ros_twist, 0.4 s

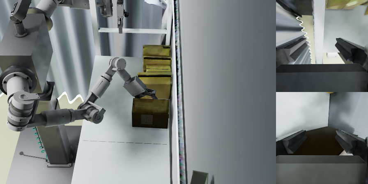R 589 -44 77, 61 -18 -77, 78 -5 63, 74. L 398 465 223, -1 -3 -100, -1 -100 3, 74. Camera 521 -1312 1615, 0 66 -75, 100 1 0

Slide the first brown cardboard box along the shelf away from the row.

right_twist: {linear: {x: -0.020, y: -0.265, z: 0.003}, angular: {x: 0.02, y: 0.01, z: -0.18}}
right_gripper: {position: 0.074}
left_twist: {linear: {x: 0.000, y: 0.000, z: 0.000}, angular: {x: 0.00, y: 0.00, z: 0.00}}
left_gripper: {position: 0.074}
